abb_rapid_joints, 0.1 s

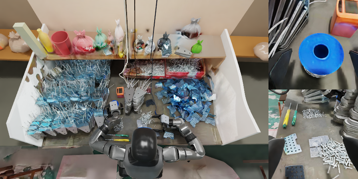R joints -15 -68 6 -28 50 17 59, 202 -64 117, 3 95 -31, 100 -4 -1, 81. L joints -30 60 -27 -18 -86 20 59, 348 209 58, 83 22 -52, 26 -97 0, 82. Camera -107 45 1157, 47 2 -88, 4 -100 0
T_ROB_R: MoveAbsJ [-15.0,-67.8,6.1,-28.1,50.1,16.9,58.7], vmax, fine, tool0;
T_ROB_R: g_MoveTo 80.6;
T_ROB_L: MoveAbsJ [-30.3,59.6,-26.8,-18.5,-85.6,20.4,59.4], vmax, fine, tool0;
T_ROB_L: g_MoveTo 81.8;

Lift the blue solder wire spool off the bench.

T_ROB_R: g_MoveTo 81.5;
T_ROB_L: MoveAbsJ [-31.5,57.6,-28.2,-12.9,-82.2,19.5,54.9], vmax, fine, tool0;
